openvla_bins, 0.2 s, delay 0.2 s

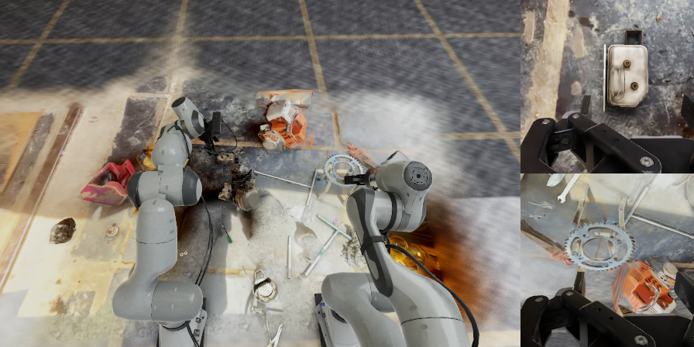R 351 23 998, -4 5 100, -100 2 -4, 88. L -218 -126 1453, 35 50 79, 5 83 -55, 87. Camera 1253, 1 -55 -84

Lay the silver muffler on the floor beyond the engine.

128 128 128 128 128 128 255 128 128 128 128 128 128 255
